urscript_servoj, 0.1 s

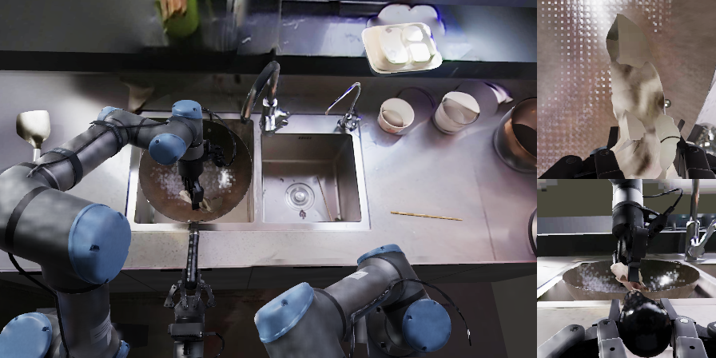R joints 24 -138 -93 -130 24 180, 158 117 259, 100 0 0, 0 -100 0, 36. L joints -110 -120 -99 -82 80 48, 376 124 223, -54 1 -84, -77 -41 49, 42. Camera 0 0 1396, 36 -9 -93, -4 -100 8
servoj([0.4239, -2.4122, -1.6185, -2.2664, 0.4236, 3.1363]) # right
rq_move(149) # right
servoj([-1.9229, -2.0986, -1.7336, -1.4264, 1.3964, 0.8385]) # left
rq_move(134) # left

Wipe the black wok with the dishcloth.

rq_move(255) # right
servoj([-1.9319, -2.1180, -1.6857, -1.5371, 1.4387, 0.8075]) # left
rq_move(249) # left
